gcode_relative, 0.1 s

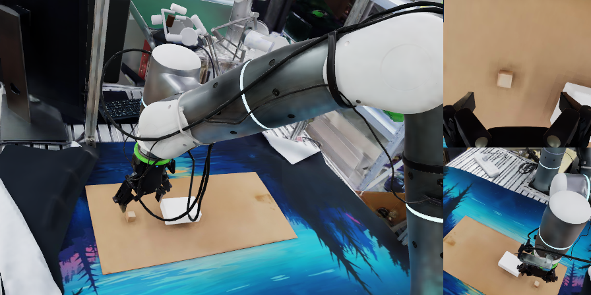R 596 227 57, 0 0 -100, 26 -97 0, 94. Camera -45 476 812, 68 -45 -58, -34 -89 29

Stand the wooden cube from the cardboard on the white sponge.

G91 G1 X1.1 Y4.9 Z-0.2 A0.1 B-0.2 C-2.4 S94.8
